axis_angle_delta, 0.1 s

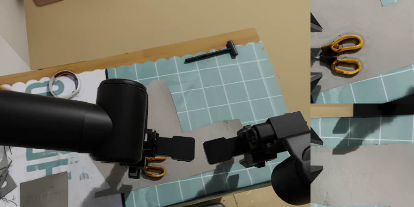R 247 -204 50, 0 0 -100, 100 4 0, 33. L 286 61 41, 0 -1 -100, -96 26 0, 66. Camera 160 39 756, 34 -7 -94, -19 -98 0

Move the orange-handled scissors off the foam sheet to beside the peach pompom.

right position: -0.6 0.1 0.0; rotation: -0.12 0.90 0.43 0.2; gripper: 3.4
left position: -0.2 -0.2 0.0; rotation: 0.05 -0.08 -1.00 0.3; gripper: 6.6
